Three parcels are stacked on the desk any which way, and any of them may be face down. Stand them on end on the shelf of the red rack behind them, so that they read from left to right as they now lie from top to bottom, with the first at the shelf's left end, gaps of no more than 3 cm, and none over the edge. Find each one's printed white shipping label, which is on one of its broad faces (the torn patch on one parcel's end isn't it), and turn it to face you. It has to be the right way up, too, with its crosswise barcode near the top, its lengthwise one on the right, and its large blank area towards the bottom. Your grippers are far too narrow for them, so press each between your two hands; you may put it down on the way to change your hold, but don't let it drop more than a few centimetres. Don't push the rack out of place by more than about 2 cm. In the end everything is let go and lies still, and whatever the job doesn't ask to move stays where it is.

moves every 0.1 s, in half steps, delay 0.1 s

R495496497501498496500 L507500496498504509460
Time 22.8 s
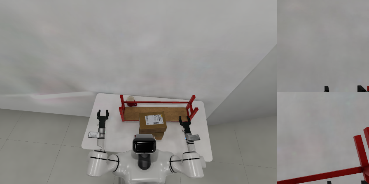C556 R597796380491490599598518511063e588757283 L427774387505464593597480488062e433757288

R490490494502496489500 L517500492496506517460
R486486491503492485500 L522500487495510526460
R485484487504492481500 L525500484494514528469
R481482488505490478500 L527500484493516532481
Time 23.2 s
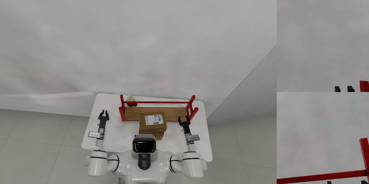C556 R595793379486489598598510515063e589757279 L431774386515468593598493482012e428757282

R479480486505490478500 L531502481491516535500
R478478484505490476500 L533502480493518532500
R478478484505488476500 L533502480493520532500
R480478484507488476500 L534502480493522532500
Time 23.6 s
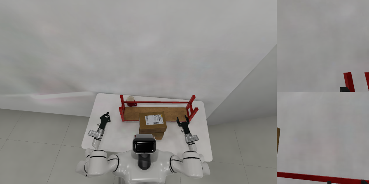C556 R590789377477488597597493522063e591756273 L439774382533478592594514470000e420753273

R478478484507488474500 L536500478495522532500
R476480483507486474500 L538502477495524532500
R478480482508486472500 L542502476494526530500
R476480483508484472500 L542500476496528528500
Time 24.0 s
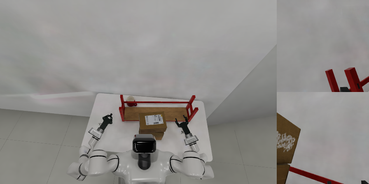C556 R585785374466489593592473530063e595753269 L447774378552491585582533454000e410746270

R474480483508484472500 L544500476498528527500
R476482483510484469500 L546498477499530525500
R475482481512482469500 L550498475501532522500
R475484481511480467500 L550498475505534521500
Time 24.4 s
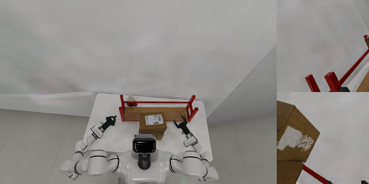C556 R580781371455491589582455537063e599751266 L456774374567501574567544439000e403739271

R474484483511480467500 L552498474506534519500
R476486483512482469500 L550496477507532515500
R478488482512482469500 L550496475509532514500
R478488482512482469500 L552498474513532512500
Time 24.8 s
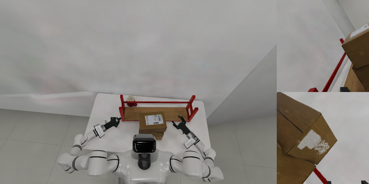C556 R574778367440496580561432542063e604747265 L467773368583509555542555428000e399734280

R478488484512482469500 L552498474516532509500
R476490483511482467500 L552496474520532506500
R478488482511482467500 L554496476521532503500
R478488482512480469500 L554496476523530501500
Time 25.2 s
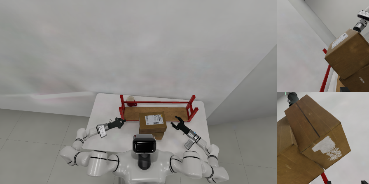C556 R568775364430505572538417542063e609742264 L477772362593509536521566428000e400735290

R480490484512482471500 L550496477525528501500
R488494490506490482500 L531498485515516501500
R490494492505492485500 L528498488512514499500
R490496490506490482500 L529500483518516498500
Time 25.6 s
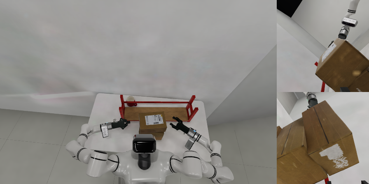C556 R565773361425512565519410539063e613738264 L485772359597505522510576436000e405737298

R488494490507490484500 L530498485516514498500
R492496493504494489500 L520498489510508500500
R495496495504494491500 L515500493510508500500
R497498495504494491500 L515500493510508498500
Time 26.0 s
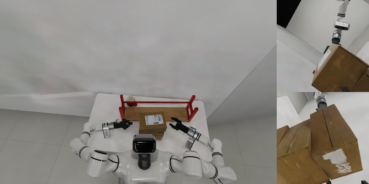C556 R563772360423517561508407536063e615735263 L490771356599503515506583444000e408738302

R495496495504494491500 L517498492510506498500
R493494495504494491500 L516498490510506500500
R495496497504496491500 L515498493510508500500
R495496497504496491500 L515498495510506498500
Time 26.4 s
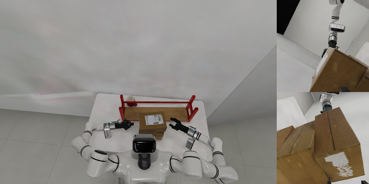C556 R561771359421520558501406534063e616733263 L492771355599501510504586450000e411739304

R498498498501498494500 L510500498506504499500
hold
hold
hold
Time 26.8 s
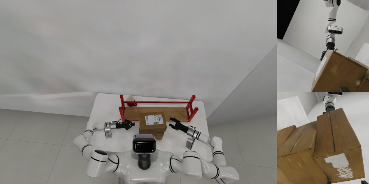C556 R561771359421522558498406533063e617732263 L494771354600500508503588453000e412740306

hold
R492498502 L508494500
R483496506 L515490501500498500500
R474496504 L521496503
R469498501 L526504508
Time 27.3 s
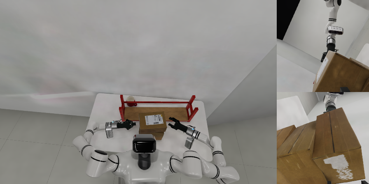C556 R559771359422523558497406533063e617732263 L497770354600500508504588453000e412740305

R473500498 L528504506
R477500497 L525500501
R479500497 L520500500
R477500497 L520502500
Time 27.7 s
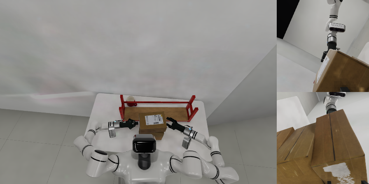C556 R554770359422523558497406533063e617733262 L501770356600500509504588453000e413741306

R479500498 L516502498
R481498498 L512500497
R478494495 L508494498
R476490493 L507492496
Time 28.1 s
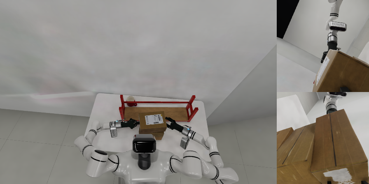C556 R552771360423524559497406534063e616733261 L504770356600500509504588453000e413741306

R477478491500494502500 L507480494
R479466488501494504500 L507470494
R480452484495492503500 L505456493493504495500
R482446482488492503500 L506448490486506493500
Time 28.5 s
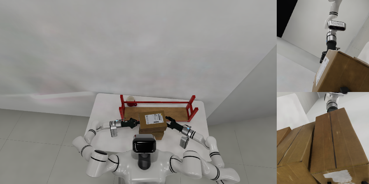C556 R552768360424525560497407536063e618730261 L504767356600502509503587451000e411740305

R483448477478490503500 L507452486476506493500
R486454474469490501500 L508458482467508491500
R485468481484492500500 L507472486482506494500
R483484487498494500500 L508486490497504497500
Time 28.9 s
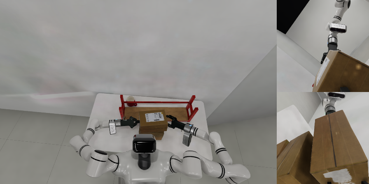C556 R552760358423534553497414551063e624718263 L504760354600499506505577437000e408737305

R483490489499494504500 L507490492
R483492489499494504500 L507490492
R483492489499494504500 L507490492
R483492489 L507490492
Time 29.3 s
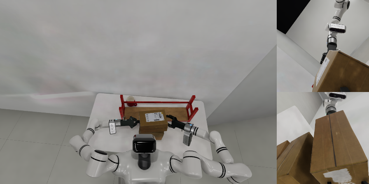C556 R552760358422535552496414551063e625716264 L504760354600499506504577436000e408736305

R484490491 L507490492
R484490491 L507490494
R483492489 L507490494
R483492489 L507492494
R483492489 L507492492
R483492489 L507490492
R483492489 L507490492
R483486487495496503500 L508486492493504495500
R484482483488496503500 L510482490487506495500
R484476481482494504500 L512476487482508494500
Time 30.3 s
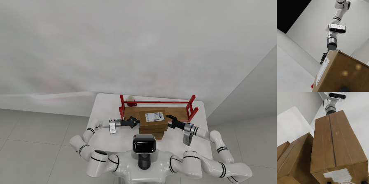C556 R552759357423537552496416554063e626714265 L505759354600499505504574433000e408736305

R485472481479494505500 L512474487480508492500
R487466476472494504500 L513468485474508492500
R488464472466494503500 L513466483467510489500
R490464472464494504500 L515466482467512489500
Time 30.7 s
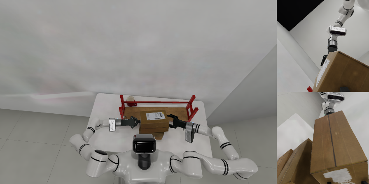C556 R554756355423545545498428569063e628704268 L506755353600495502505560420000e408735307

R492466471464496506500 L517468484465512489500
R494466475464498506500 L519468484464512487500
R494466475464498506500 L519470485466512487500
R495468477467500507500 L519472485467512489500
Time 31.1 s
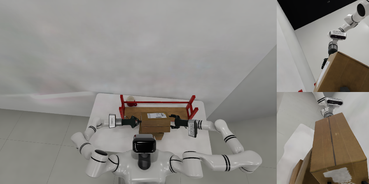C556 R555752352423553534500446584063e629692274 L507751351599490499503540408000e409735309

R495468479467502507500 L520472487465512489500
R497470478465502508500 L520474487464514487500
R496470480465502510500 L520474489464514487500
R496472480467504509500 L523476491465512489500
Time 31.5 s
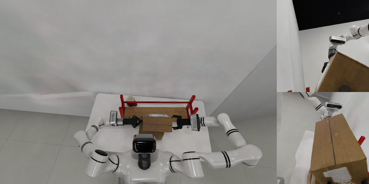C556 R558748347422560521505474596063e628684280 L510747350598482495497511401000e413735312

R496470480467506509500 L521478491465512489500
R496472480466506512500 L521482491465512489500
R496474482468508513500 L521484493465512491500
R495476485468510513500 L521484495465512491500
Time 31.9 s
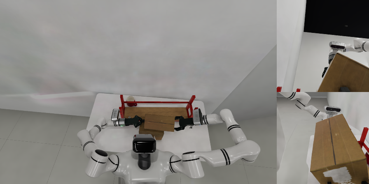C556 R561746343421561511513500599063e627682284 L513745350597475494490484402000e416737314

R495476485466510514500 L521486495465512491500
R495478487468510513500 L523488493464512494500
R495480487469512515500 L521490495464512494500
R493482487469512515500 L521492495464512496500
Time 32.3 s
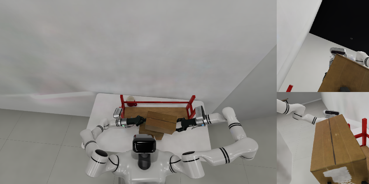C556 R563745340419558503522526594063e627683286 L516743351595469496483459410000e419738315

R493484489469514515500 L521494495464512496500
R493486489471514517500 L522494497467512497500
R493488489471514517500 L524496497465512498500
R492490492469516517500 L522498497465510500500
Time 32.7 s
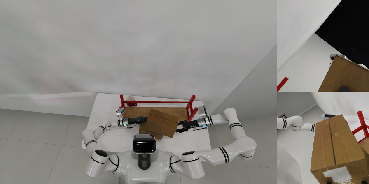C556 R564745336415553499528546584063e627684288 L518743353594467499478439424000e421739316

R492490492469516519500 L521498495466510502500
R489490494471518519500 L521500495466512503500
R487492495471518519500 L520502496468512503500
R487496495472518521500 L519502494468510505500
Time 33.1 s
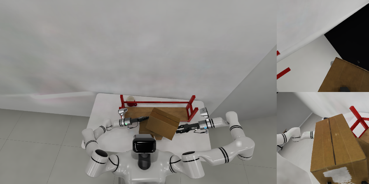C556 R565745333411545498533570564063e628688287 L522744356595470504477419447000e420738316

R487498495472518523500 L521502493469510507500
R485498497472520523500 L519504494469510509500
R484498500474520522500 L520504496470512511500
R480502500475520524500 L519506494472512512500
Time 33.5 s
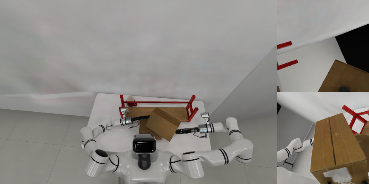C556 R564747330406534501531585542063e628693285 L524747360597478508481407469000e418734318

R478504503475520524500 L518504496474510514500
R474506504475520526500 L517506494475510516500
R472506504477522528500 L515504495475510516500
R470508505477522528500 L515506495478510519500
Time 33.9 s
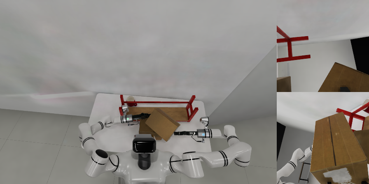C556 R560751328403521509522595520063e629700282 L526751364599492510493401491000e415727322

R469508507480522529500 L513506495480512521500
R465510510480522531500 L512506497482512522500
R463512510480522531500 L510508498483510524500
R458514513483524533500 L508510500487510525500
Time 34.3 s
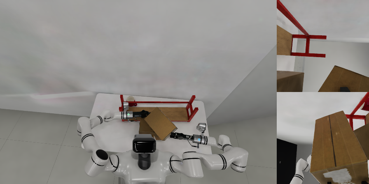C556 R555755327402505520506600502063e628710277 L526755368599511508511401508000e416715328

R456516514485524534500 L508510500490512527500
R450518515487524536500 L506512501492512528500
R449520520489524535500 L502512502496512530500e529452522
R455518520492520530500 L502512500499512525500e524468515
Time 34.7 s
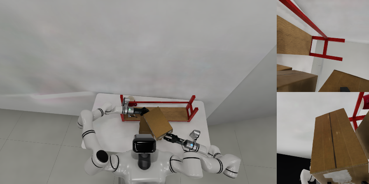C556 R545760327407488534484598491063e623724272 L525760374594534504533407516000e420703334

R462516523495518526500 L503512495500512520500
R475514518498514517500 L507512486499510513500
R485512514499508513500 L510510479499510506500
R497514513499506506500 L510516473496508501500e502524500
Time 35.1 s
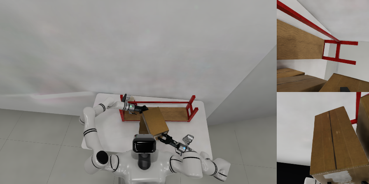C556 R538765328413477543470595490063e615736270 L523764378588547503546412513000e425699336

R499516513 L512518473496508499500e497534497
R501516512 L510520471495506497500
R501514512 L510516471493506497500
R502506508 L508508482495508497500
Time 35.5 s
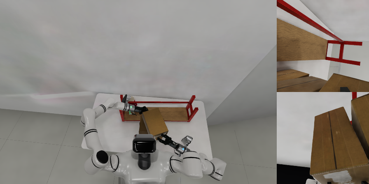C556 R538769329413476544469594490063e612740270 L523768378588548503547413513000e425703336

R503500503 L506504490495508497500
R502498502 L507500494495506497500
R502498502 L507498494
R502496498 L505498497e504516499
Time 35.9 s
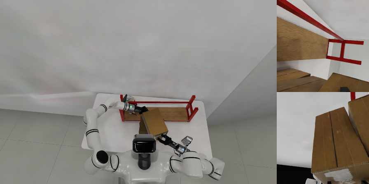C556 R538770329414476545469594490063e611742271 L523770379588548500547413513000e427706337

R503498493 L502498502e506518499
R504498489 L499502504
R503502487 L496506509
R503502487 L497502513
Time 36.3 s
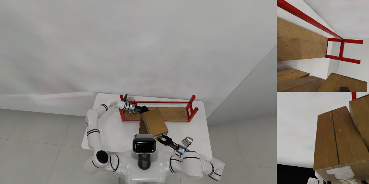C556 R539770327414475545468594491063e611742270 L523770379588547498546412513000e429708337

R502502491 L499500506
R501502496
hold
hold
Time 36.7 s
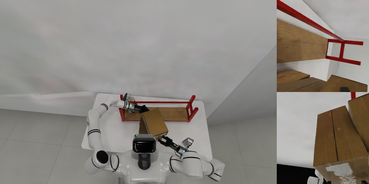C556 R539770326414475545468594491063e611742269 L523770381588547498546413514000e430708337

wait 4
R507498496502502498500 L489480505496496499500
R515496493501502496500 L475460510489492496500
R529494492500504492500 L461446511484488493500
R538492494502506489500 L456442504482486492500
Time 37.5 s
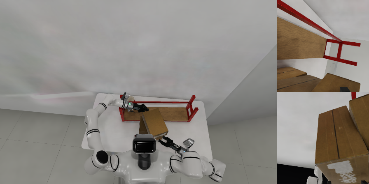C556 R541770325414476546469595492063e612740268 L520764381589545498544413520000e427706337

R532494495500506490500 L463456500485490495500
R537492500502506489500 L461460488482488492500
R546488504504506489500 L457456475475484487500
R536492504502504491500 L464474484482488492500
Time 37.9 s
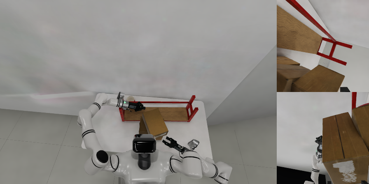C556 R548768324415482549476597494063e616734264 L513754379592539500536414536000e419701333

R532492507502504491500 L469482480481488490500
R540490514504506491500 L471480461474486483500
R544490521506506490500 L470490456469484480500
R540492524506506490500 L474498457469484480500
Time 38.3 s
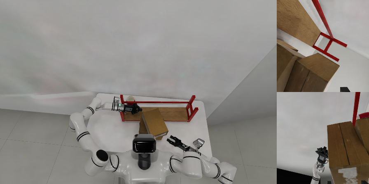C556 R555767326415486551481598496063e619730264 L507750372596529502524418552000e410701327

R533494530506506490500 L484508456469486480500
R527496531507504492500 L489514457469488478500
R520500536507504492500 L495520460468488476500
R515498540507504494500 L499522459470490476500
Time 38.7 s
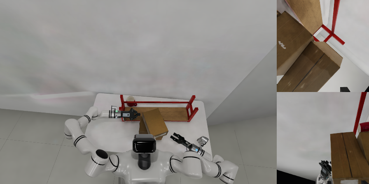C556 R561766331416488553487599501063e620728266 L505751363599516506507429570000e403708319

R509500541507504494500 L502524463470490476500
R503502542507504496500 L502528465468490476500
R497502542508502498500 L505530468468492476500
R493504543510502498500 L506530472470492476500
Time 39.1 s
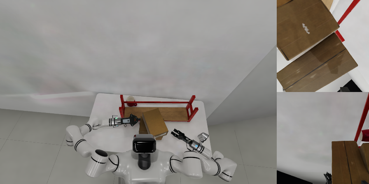C556 R563766339417489554490599506063e620730270 L505755356599500511491446583000e402719313

R490504545510502498500 L507528474470492474500
R487504544510502498500 L507530474468492474500
R483502545510502498500 L507530476468492476500
R481504543510502500500 L507528478470494476500
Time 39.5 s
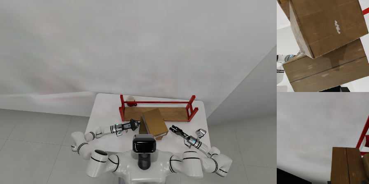C556 R560767347417487554492599513063e618734275 L506761351597486518478467592000e406732308

R488502527506502501500 L505516487482496485500
R489500523504502501500 L508514488485496487500
R489502525506502501500 L506516489480496484500
R487502525508500500500 L509520486480496484500
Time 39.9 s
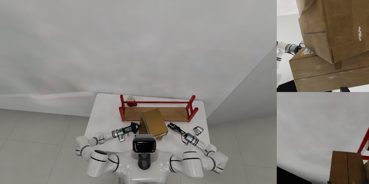C556 R558768352418485555493598517063e615737279 L507764349595478523473481594000e410739304

R491500516 L507510492490496490500e517526476
R493500514504500501500 L507508492490498494500e513522477
R493502514 L507512492490498492500
R491502514504502501500 L510514490490498492500
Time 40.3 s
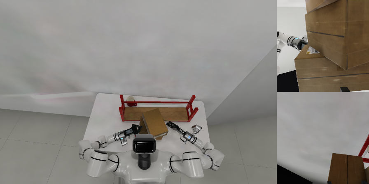C556 R556769356418482554493598521063e612740283 L509767347592472528470494595000e415745299

R491500514 L510510492490498492500
R491502514504500501500 L508510492488498492500
R495502513 L507510492490498492500
R496498509 L505506495495500495500
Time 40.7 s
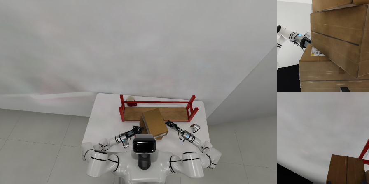C556 R554770358418481554492597523063e610742286 L511769345590469531468502595000e419749297

R499496504 L502504498
hold
hold
hold
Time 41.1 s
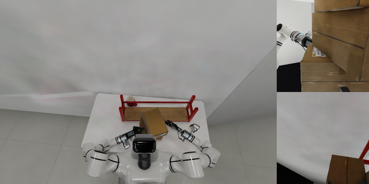C556 R553770358418480554492597523063e609743286 L511769345590468531468503595000e420750297

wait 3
R485500499 L512500510
R471500500 L523498521498502500500
R472500496 L525496519
R480502492 L519498512
R483502489 L513500505
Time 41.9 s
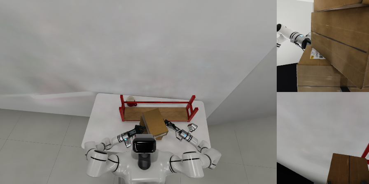C556 R549769359418480554492597524063e610743285 L515769347590469531469505595000e422750299

R481500490 L510496506
R481498490 L507492505
R481494488 L507488505
R483486487 L505480503
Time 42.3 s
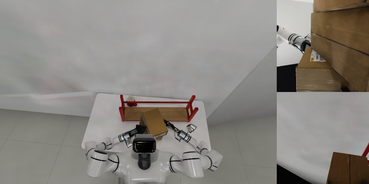C556 R547769359419481556493597524063e611742282 L517769348590470531469505595000e422750300

R485478487 L502472500
R485470489500494502500 L500464502
R486466491 L499460504499500496500
R482466500494496499500 L495458513496500493500
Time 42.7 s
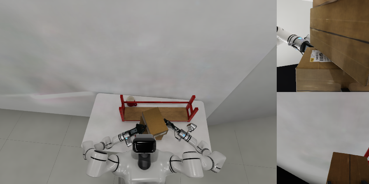C556 R547765359419481556493597523063e614739280 L517765349590470531469505595000e419748299

R477466509489498496500 L493460522491500488500
R482478500495496497500 L497474515496500491500
R487490488 L503484503
R489496488 L504490499
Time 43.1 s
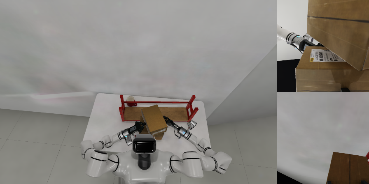C556 R545760362420486558495598518063e618734278 L515761352589467533469511594000e417747300

R487496487 L504490499
R487496487 L504490499
R487496487 L504490499
R487496487 L504490499
R487496487 L504490499
R487496487 L504490499
R487496487 L504490499
R487496487 L504490499
R487496488 L504488499
R487496488 L504488499
R482492492498496500500 L503484505499500496500
R478488495494498501500 L505480511497500495500
R475482499494498499500 L501476514496502491500
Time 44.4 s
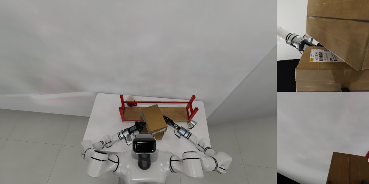C556 R545760363420487559496599516063e619733278 L515760353588467534468512594000e417747300

R476478501492496500500 L500474516493502489500
R473472508487496499500 L497468523491502486500
R468468513485498495500 L492464530488502482500
R467466516485498495500 L490464531488502482500
